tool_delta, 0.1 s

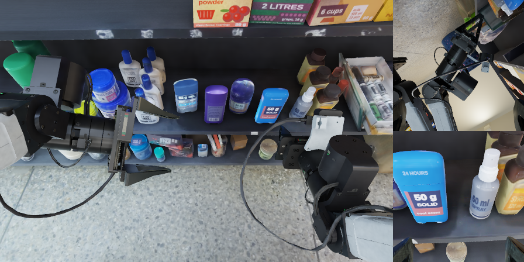R 235 463 291, 4 36 93, 100 -1 -4, 77. L -50 361 202, 93 37 7, 16 -55 82, 89. Camera 554, 0 85 53, 100 0 0

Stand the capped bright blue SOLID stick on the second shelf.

R498498501504503500500 L500500500500500500499
